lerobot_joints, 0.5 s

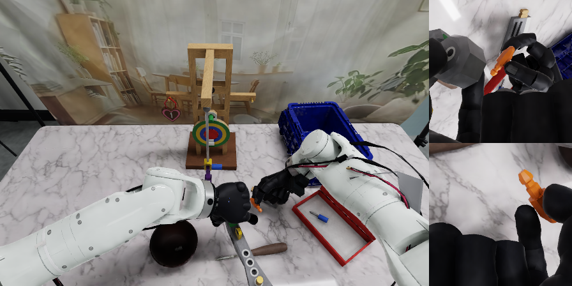R joints -53 -61 51 -58 -9 22 70, 425 -136 90, -48 87 -12, -18 4 98, 11, tips -9 -146 193, 1 -154 181, -30 -138 94, -13 -137 83, 2 -129 80. L joints 57 -60 -28 -103 88 -35 -12, 362 -61 130, 9 7 -99, 36 -93 -3, 25, tips -32 148 186, -21 173 181, -29 139 86, -18 136 76, 1 131 70. Camera 84 -15 708, 68 0 -73, 0 -100 0
{"right_j1.pos": -52.6, "right_j2.pos": -60.9, "right_j3.pos": 50.5, "right_j4.pos": -58.5, "right_j5.pos": -9.5, "right_j6.pos": 22.0, "right_j7.pos": 70.0, "right_grip.pos": 12, "right_thumb_x.pos": -8.9, "right_thumb_y.pos": -146.3, "right_thumb_z.pos": 192.8, "right_index_x.pos": 0.9, "right_index_y.pos": -154.4, "right_index_z.pos": 180.7, "right_middle_x.pos": -29.8, "right_middle_y.pos": -137.6, "right_middle_z.pos": 94.5, "right_ring_x.pos": -13.3, "right_ring_y.pos": -136.7, "right_ring_z.pos": 82.7, "right_little_x.pos": 1.8, "right_little_y.pos": -128.5, "right_little_z.pos": 80.1, "left_j1.pos": 57.4, "left_j2.pos": -60.1, "left_j3.pos": -27.6, "left_j4.pos": -102.7, "left_j5.pos": 88.0, "left_j6.pos": -35.3, "left_j7.pos": -12.3, "left_grip.pos": 27, "left_thumb_x.pos": -31.7, "left_thumb_y.pos": 148.4, "left_thumb_z.pos": 186.2, "left_index_x.pos": -21.5, "left_index_y.pos": 172.7, "left_index_z.pos": 180.6, "left_middle_x.pos": -29.0, "left_middle_y.pos": 139.2, "left_middle_z.pos": 85.7, "left_ring_x.pos": -18.0, "left_ring_y.pos": 136.2, "left_ring_z.pos": 75.8, "left_little_x.pos": 0.9, "left_little_y.pos": 130.6, "left_little_z.pos": 69.7}

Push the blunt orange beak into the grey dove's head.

{"right_j1.pos": -51.7, "right_j2.pos": -70.9, "right_j3.pos": 54.8, "right_j4.pos": -45.1, "right_j5.pos": -1.9, "right_j6.pos": 41.6, "right_j7.pos": 75.0, "right_grip.pos": 0, "right_thumb_x.pos": -9.2, "right_thumb_y.pos": -146.5, "right_thumb_z.pos": 192.8, "right_index_x.pos": 0.8, "right_index_y.pos": -154.8, "right_index_z.pos": 181.0, "right_middle_x.pos": -29.8, "right_middle_y.pos": -137.6, "right_middle_z.pos": 94.5, "right_ring_x.pos": -13.3, "right_ring_y.pos": -136.7, "right_ring_z.pos": 82.7, "right_little_x.pos": 1.8, "right_little_y.pos": -128.6, "right_little_z.pos": 80.1, "left_j1.pos": 52.9, "left_j2.pos": -62.1, "left_j3.pos": -25.5, "left_j4.pos": -97.9, "left_j5.pos": 90.0, "left_j6.pos": -39.8, "left_j7.pos": -5.4, "left_grip.pos": 0, "left_thumb_x.pos": -32.0, "left_thumb_y.pos": 148.8, "left_thumb_z.pos": 186.0, "left_index_x.pos": -21.5, "left_index_y.pos": 172.8, "left_index_z.pos": 180.7, "left_middle_x.pos": -29.0, "left_middle_y.pos": 139.2, "left_middle_z.pos": 85.7, "left_ring_x.pos": -18.0, "left_ring_y.pos": 136.2, "left_ring_z.pos": 75.8, "left_little_x.pos": 0.9, "left_little_y.pos": 130.6, "left_little_z.pos": 69.7}
